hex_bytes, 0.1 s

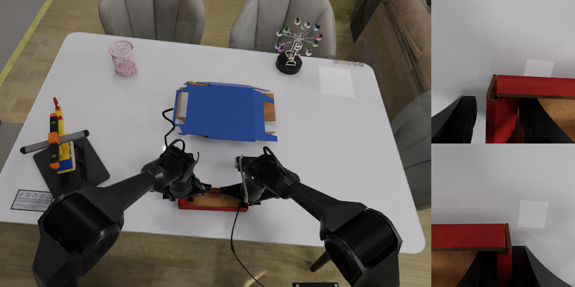R 157 794 280, 1 100 0, 100 -1 -2, 9. L -27 791 286, 3 100 1, 100 -3 -1, 35. Camera 814, 8 86 51, 100 -9 0

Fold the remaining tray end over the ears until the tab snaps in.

8037FA8008098077FEF6B80D8177F77E381F80AA9A
